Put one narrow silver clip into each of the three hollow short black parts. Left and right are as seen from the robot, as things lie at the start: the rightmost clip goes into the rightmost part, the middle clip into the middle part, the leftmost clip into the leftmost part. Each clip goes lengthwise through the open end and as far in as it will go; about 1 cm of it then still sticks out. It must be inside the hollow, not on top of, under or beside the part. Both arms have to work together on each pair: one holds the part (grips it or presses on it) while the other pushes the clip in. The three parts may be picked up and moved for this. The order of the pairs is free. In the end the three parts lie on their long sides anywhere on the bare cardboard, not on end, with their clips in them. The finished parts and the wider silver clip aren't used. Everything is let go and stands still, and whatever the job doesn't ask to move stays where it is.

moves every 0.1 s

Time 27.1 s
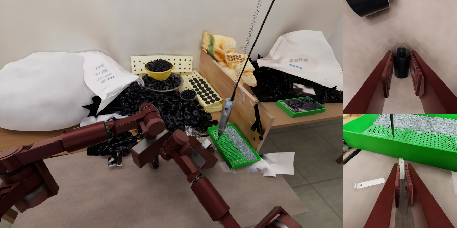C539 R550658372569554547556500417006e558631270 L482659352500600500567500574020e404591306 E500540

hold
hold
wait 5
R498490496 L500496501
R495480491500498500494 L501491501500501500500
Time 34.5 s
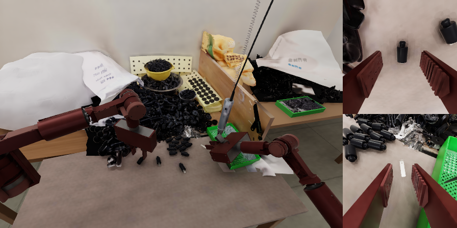C539 R545652375448563557573499568024e634635261 L466650358500600499591500459048e392583307 E500540

R500500502 L499502499
hold
hold
hold
R498504501 L501503501500501500483
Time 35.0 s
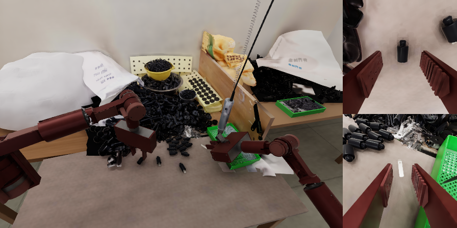C539 R545652375447563557573500568024e633636261 L466651358500600499591500458043e392584307 E500540

R496508502 L502505501500501500483
R495510503 L502509501500501500494
R495511502e486509496 L502512501
R496509501e485509494 L501512500
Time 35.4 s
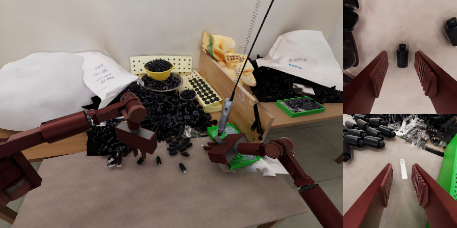C539 R543656376447563557573500568024e630638260 L466654358500600499591500458034e392585307 E500540

R497508501 L501512500
R499506501 L500510500
R500505500 L500508500
R500504500 L500506500
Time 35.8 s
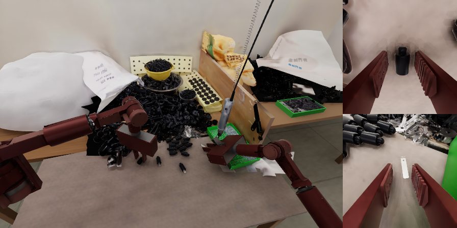C539 R542658376447563557573501568024e628639259 L466658358500600499591499458034e393587306 E500540

R500504500e492505495 L500504500
R500503500500500499475e492505496 L500502500501500500479
R500501499500500500475 L500500500501500500479
R500502499500500500494 L500500499500500500492
